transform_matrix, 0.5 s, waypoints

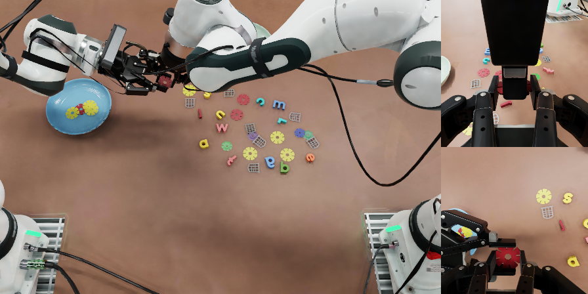R 391 127 194, 7 33 -94, -21 -92 -34, 38. L 392 131 183, -21 -92 -34, -98 22 0, 39. Camera -214 -5 1083, 42 -1 -91, -2 -100 0
right matrix: 0.976 -0.207 0.072 0.391 -0.219 -0.918 0.331 0.127 -0.002 -0.338 -0.941 0.194; gripper: 0.038
left matrix: -0.075 -0.976 -0.207 0.392 -0.337 0.220 -0.916 0.131 0.939 0.001 -0.345 0.183; gripper: 0.039

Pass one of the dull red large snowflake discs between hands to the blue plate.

right matrix: 0.976 -0.206 0.075 0.391 -0.219 -0.916 0.336 0.128 0.000 -0.344 -0.939 0.194; gripper: 0.055
left matrix: -0.074 -0.976 -0.207 0.394 -0.338 0.220 -0.915 0.130 0.938 0.002 -0.346 0.183; gripper: 0.000
